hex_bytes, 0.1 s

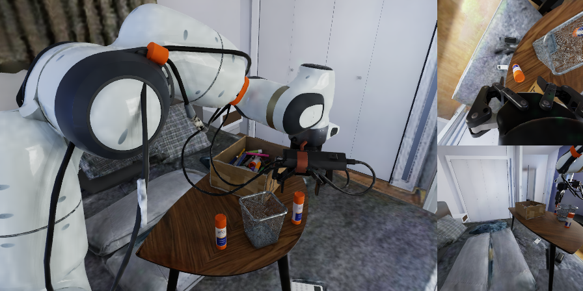R 207 470 628, -1 100 3, -99 -1 16, 88. Camera 570, -1 45 89, 100 2 0

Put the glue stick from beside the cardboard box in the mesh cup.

8067FD7FE7FF7F87FE000
